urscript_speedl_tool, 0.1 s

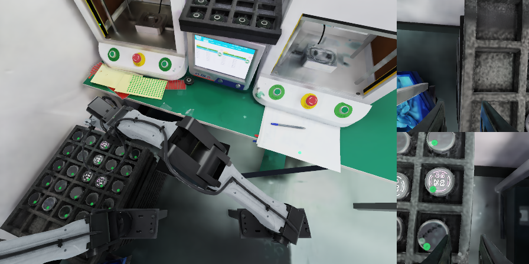R -327 580 254, -54 82 16, 27 -1 96, 25. L -574 587 -126, -34 93 15, 26 -6 96, 31. Camera 569, 0 91 42, 100 0 0

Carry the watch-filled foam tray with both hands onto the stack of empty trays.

speedl(in_tool([0.000, 0.000, 0.000, 0.00, 0.00, 0.00]), a=5) # right
rq_move(190) # right
speedl(in_tool([0.000, 0.000, 0.000, 0.00, 0.00, 0.00]), a=5) # left
rq_move(174) # left
